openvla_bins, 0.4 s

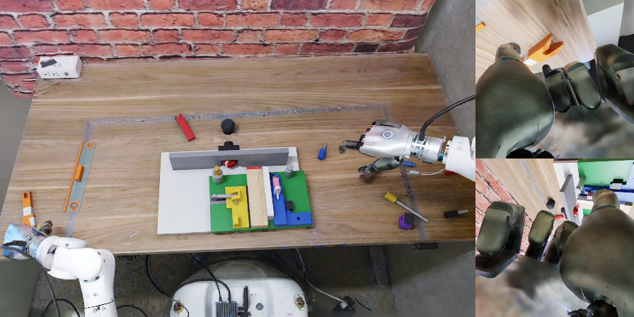R 292 3 984, -45 46 76, 70 71 -1, 52, tips 38 -130 243, 40 -194 244, 32 -140 150, 53 -143 142, 67 -149 120. L -570 193 1110, -12 -6 99, -99 13 -11, 47, tips -10 138 240, -9 196 238, 4 149 142, 22 154 132, 41 162 118. Camera 1123, 0 -48 -88

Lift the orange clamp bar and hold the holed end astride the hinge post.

128 128 128 128 128 128 149 128 128 128 128 128 128 128 128 128 128 128 128 128 128 128 115 130 129 123 125 113 132 128 128 128 128 128 128 128 128 128 128 128 128 128 128 128
